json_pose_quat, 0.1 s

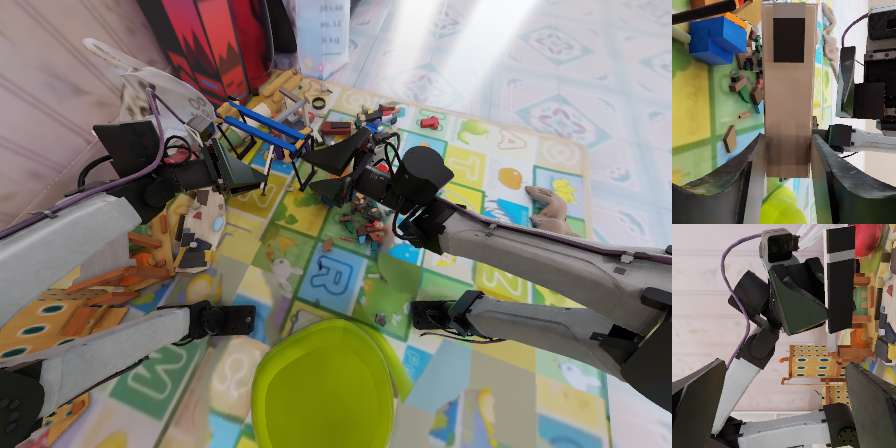R 286 39 258, 53 85 -2, -1 -2 -100, 86. L 309 166 199, 43 -85 -29, -17 -39 91, 30. Camera 62 7 571, 34 -3 -94, -2 -100 2
{"right": {"position": [0.286, 0.039, 0.258], "rotation": [0.673, -0.687, 0.197, -0.190], "gripper": 0.086}, "left": {"position": [0.309, 0.166, 0.199], "rotation": [0.551, 0.800, 0.056, 0.232], "gripper": 0.030}}

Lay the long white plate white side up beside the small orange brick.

{"right": {"position": [0.260, -0.005, 0.261], "rotation": [0.674, -0.690, 0.191, -0.182], "gripper": 0.087}, "left": {"position": [0.277, 0.153, 0.162], "rotation": [0.436, 0.869, -0.037, 0.233], "gripper": 0.000}}
